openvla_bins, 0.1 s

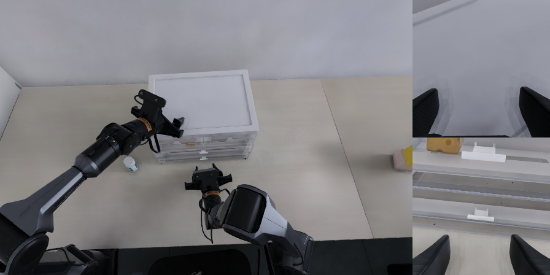R -3 115 890, -14 -57 81, 98 -17 5, 55. L -111 -67 738, 38 -32 87, 87 44 -22, 74. Camera 888, 0 -45 -89

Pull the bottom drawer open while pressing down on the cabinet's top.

127 123 131 128 128 128 131 128 131 133 127 128 128 194
